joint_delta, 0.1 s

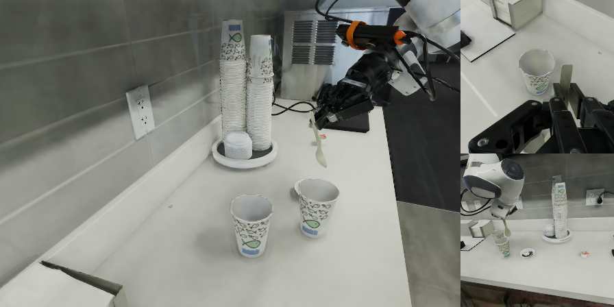R joints 59 -19 -70 -139 49 128 66, 510 56 260, 25 78 -57, 95 -31 -1, 11. Camera 222 535 475, 68 -56 -47, -65 -76 -4

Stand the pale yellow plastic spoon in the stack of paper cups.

R494453543432541560465489
